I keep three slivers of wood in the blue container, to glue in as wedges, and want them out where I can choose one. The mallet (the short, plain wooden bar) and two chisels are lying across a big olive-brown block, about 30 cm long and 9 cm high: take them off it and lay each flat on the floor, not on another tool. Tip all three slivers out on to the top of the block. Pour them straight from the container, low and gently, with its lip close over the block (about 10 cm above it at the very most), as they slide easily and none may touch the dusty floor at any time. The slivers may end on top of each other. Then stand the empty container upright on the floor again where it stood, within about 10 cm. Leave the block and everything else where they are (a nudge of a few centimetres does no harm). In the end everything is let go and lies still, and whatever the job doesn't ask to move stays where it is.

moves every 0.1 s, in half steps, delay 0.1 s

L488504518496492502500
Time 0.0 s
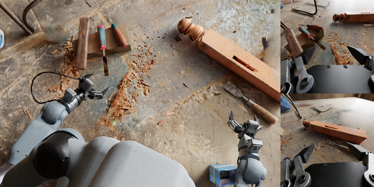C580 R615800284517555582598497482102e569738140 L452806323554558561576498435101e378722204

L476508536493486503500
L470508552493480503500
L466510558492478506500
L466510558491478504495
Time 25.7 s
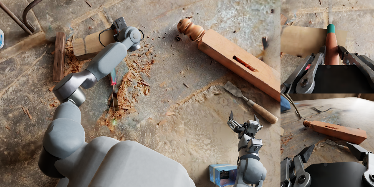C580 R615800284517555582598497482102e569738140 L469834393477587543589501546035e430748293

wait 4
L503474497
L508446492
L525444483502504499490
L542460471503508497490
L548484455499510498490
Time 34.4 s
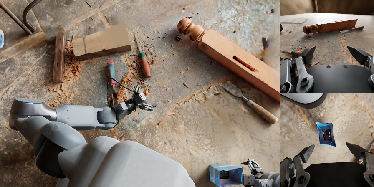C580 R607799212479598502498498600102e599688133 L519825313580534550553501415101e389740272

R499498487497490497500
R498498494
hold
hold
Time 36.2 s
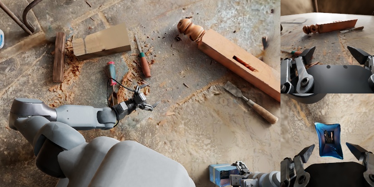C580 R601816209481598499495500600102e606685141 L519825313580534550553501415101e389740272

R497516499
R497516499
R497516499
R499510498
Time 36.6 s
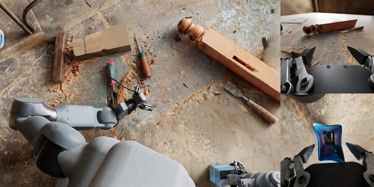C580 R600818209481598499496500600102e608684143 L519825313580534550553501415101e389740272

R502506499498502501460
R503502501500502500460
R503500503500500500460
R501500502500500500468
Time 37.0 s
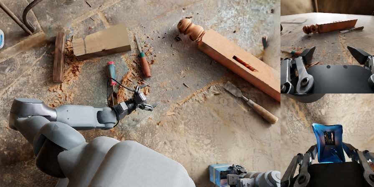C580 R600820209481598499496500600074e610684145 L519825313580534550553501415101e389740272

R501500502500500500469
R501500502500500500469
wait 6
R498474505
R494446511
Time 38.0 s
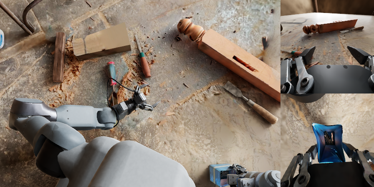C580 R600819209481598498496501600074e610684145 L519825313580534550553501415101e389740272

R481454541504496500490
R472474560504492500490
R467490564503490501490
R466496563500492500490
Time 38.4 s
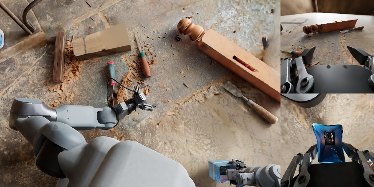C580 R597812216481598499493500600074e610683147 L519825313580534550553501415101e389740272

R466500558498492501490
R466498558500490500490
R468500557500490500490
R465502554498490501490
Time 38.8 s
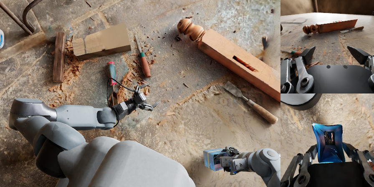C580 R591811229481598498488500599074e621677167 L519825313580534550553501415101e389740272

R466502556500490500490
R469502559500492500490
R469502559500492500490
R471500563500490500490
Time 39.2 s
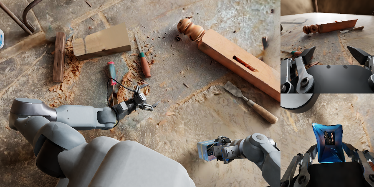C580 R584812241481598496483500599074e626673187 L519825313580534550553501415101e389740272

R470500561500492500490
R471500563502492499490
R469502564502492499490e493498584
R467502564500492500490e488498584
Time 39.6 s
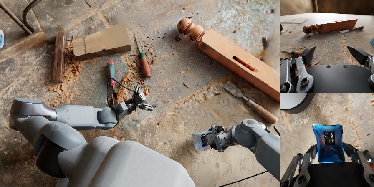C580 R578812253481598495477500597074e626673204 L519825313580534550553501415101e389740272

R471500563500492500490
R472500562500492500490
R471502563500492500490
R469502564502492499490
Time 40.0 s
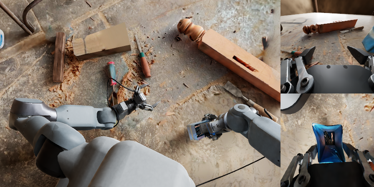C580 R572812265482598494472501596074e623673219 L519825313580534550553501415101e389740272

R469500564502492499490
R468500562500492500490
R469500564501492502490
R469500564501492502490
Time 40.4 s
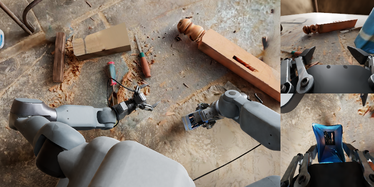C580 R566812276482598493467500594074e620674231 L519825313580534550553501415101e389740272

R471500563500494500490
R469500564500494500490
R469502564500492500490
R469502564500492500490
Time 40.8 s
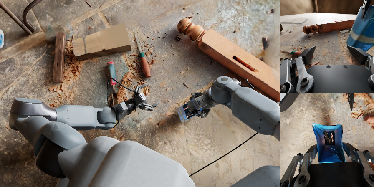C580 R560812288482598492463500593074e614676242 L519825313580534550553501415101e389740272

R469500565501492502490
R469500565501494502490
R469500565502494499490e454502555
R467500564502492499490e451502554
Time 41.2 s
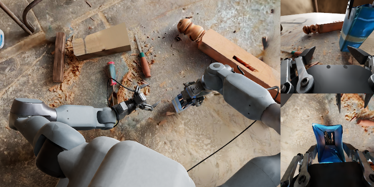C580 R553812302482598491457500590074e606679253 L519825313580534550553501415101e389740272

R471500565500492500490
R476500565500494500490
R471504565500494500490
R471504558500494500490
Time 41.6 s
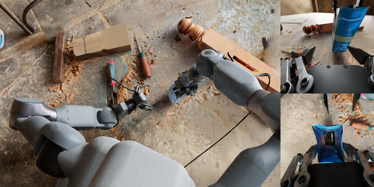C580 R548812313483598490452500588074e597680262 L519825313580534550553501415101e389740272

R480504539
R487510530503498501490
R489518524
R488520523500496500490
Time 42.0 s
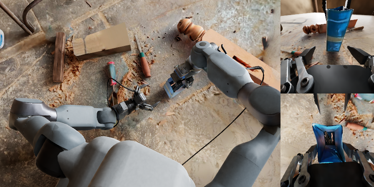C580 R543813322484598490450500587074e591683267 L519825313580534550553501415101e389740272

R489516520
R494510516
R497510508
R499514503
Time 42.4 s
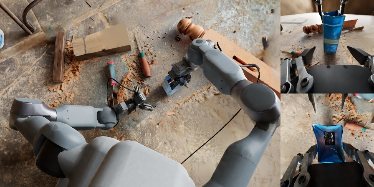C580 R541816326484598490449500586074e586687270 L519825313580534550553501415101e389740272

R499516498
R499516498
R500516500
R500512500500498500527e501516497
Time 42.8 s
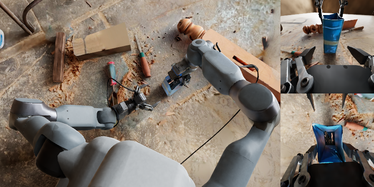C580 R541818326484598490449500586074e585689270 L519825313580534550553501415101e389740272

R500506500500498500527e503512497
R497502499499500503523
R502500499500500500508
R504502498
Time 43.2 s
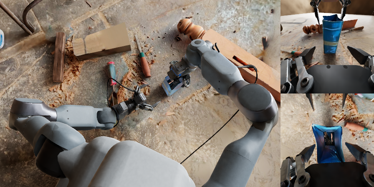C580 R541819326484598490448500585099e585691270 L519825313580534550553501415101e389740272

hold
hold
hold
hold
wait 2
